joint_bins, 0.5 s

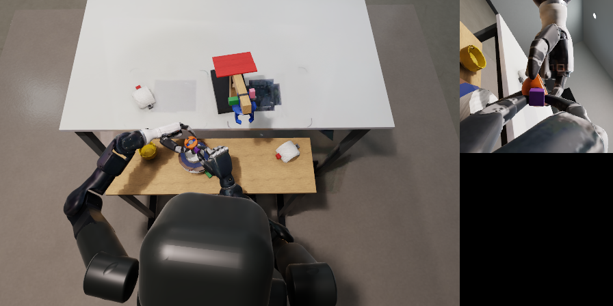R joints -22 2 45 32 -53 -8 -62, 417 88 98, 57 82 -1, 34 -22 92, 16, tips -1 94 167, 6 134 172, -6 102 117, -26 105 118, -44 107 116. L joints -37 41 -31 4 -11 12 -37, 440 113 101, -26 -81 -52, 95 -31 1, 46, tips -6 73 182, -5 140 187, 9 98 122, 27 101 123, 45 104 119. Camera 12 -37 1085, 37 1 -93, 4 -100 0

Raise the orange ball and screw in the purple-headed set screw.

132 132 126 125 141 123 134 0 128 128 128 128 128 128 128 128 128 128 128 128 128 128 128 128 128 128 127 128 129 128 84 128 128 128 128 128 128 128 128 128 128 128 128 128 128 128
